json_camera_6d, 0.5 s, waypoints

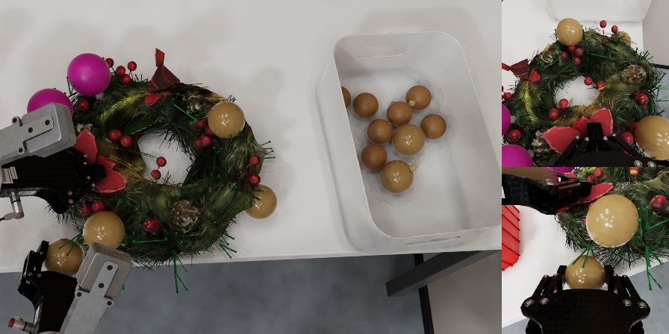R -230 112 797, -15 -56 82, 85 35 39, 48. L -187 8 796, 66 -1 75, 32 91 -27, 1. Camera 855, 17 -36 -92
{"right": {"position": [-0.230, 0.112, 0.797], "rotation": [0.507, -0.750, -0.425, 0.849, 0.352, 0.393], "gripper": 0.048}, "left": {"position": [-0.187, 0.008, 0.796], "rotation": [0.680, -0.414, -0.605, 0.316, 0.910, -0.269], "gripper": 0.001}}

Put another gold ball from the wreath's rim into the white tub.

{"right": {"position": [-0.238, 0.126, 0.732], "rotation": [0.418, -0.812, -0.407, 0.892, 0.282, 0.354], "gripper": 0.005}, "left": {"position": [-0.202, 0.024, 0.811], "rotation": [0.701, -0.437, -0.563, 0.331, 0.899, -0.286], "gripper": 0.001}}
